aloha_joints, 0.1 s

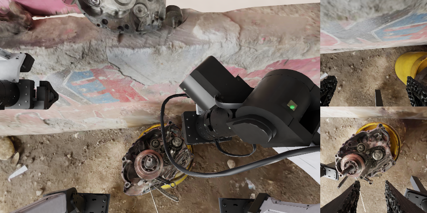R joints 49 88 104 -88 -3 41, 191 -63 289, 15 27 -95, 16 -96 -24, 36. L joints 13 78 98 -84 6 11, 274 346 312, 44 -1 -90, 0 -100 1, 94. Camera 57 3 705, 44 3 -90, 3 -100 -2
[0.220, 1.356, 1.710, -1.474, 0.108, 0.187, 1.00, 0.853, 1.543, 1.823, -1.542, -0.051, 0.718, 0.38]

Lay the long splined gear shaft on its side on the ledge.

[0.220, 1.356, 1.710, -1.474, 0.108, 0.187, 1.00, 0.907, 1.599, 1.876, -1.586, -0.123, 0.797, 0.38]
